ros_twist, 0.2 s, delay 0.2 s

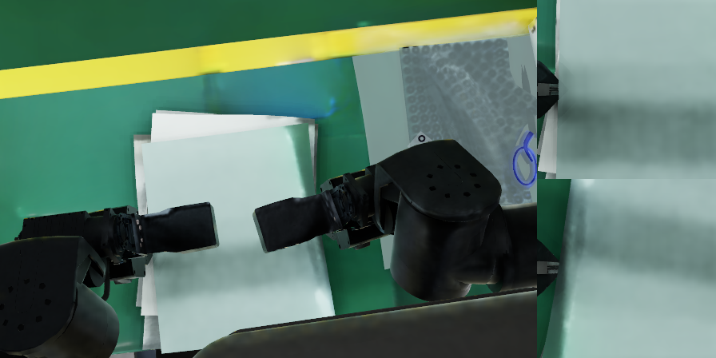R 238 -60 42, -4 17 -98, 99 16 -1, 0. L 235 191 47, 0 -11 -99, -100 -2 0, 0. Camera 160 35 896, 17 -2 -99, -12 -99 0

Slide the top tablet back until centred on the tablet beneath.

right_twist: {linear: {x: 0.020, y: -0.001, z: 0.009}, angular: {x: 0.06, y: 0.00, z: -0.03}}
right_gripper: {position: 0.000}
left_twist: {linear: {x: 0.099, y: -0.002, z: 0.012}, angular: {x: 0.01, y: 0.02, z: -0.34}}
left_gripper: {position: 0.000}
